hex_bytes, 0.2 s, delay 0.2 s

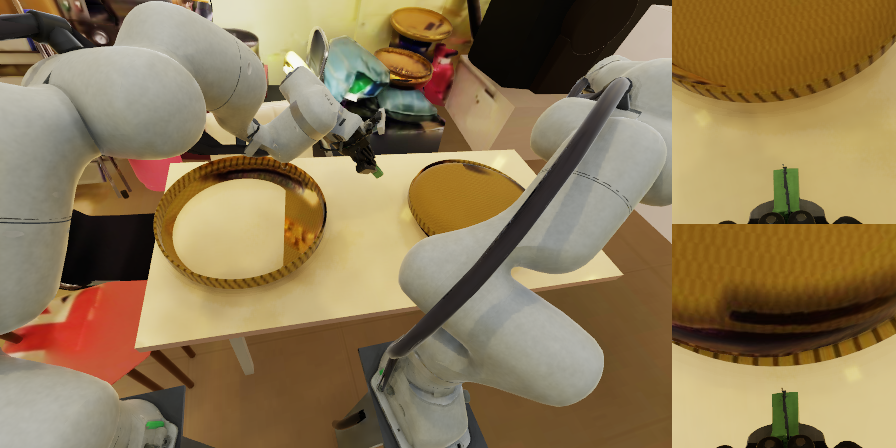R 735 559 704, -24 97 -6, -21 1 98, 0. L 185 565 663, 74 67 -9, -11 0 -99, 0. Camera 713, 9 77 63, 99 -11 0

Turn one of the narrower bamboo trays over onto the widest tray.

7A37648EE7CF7FB882FF7800800800800800800FF3
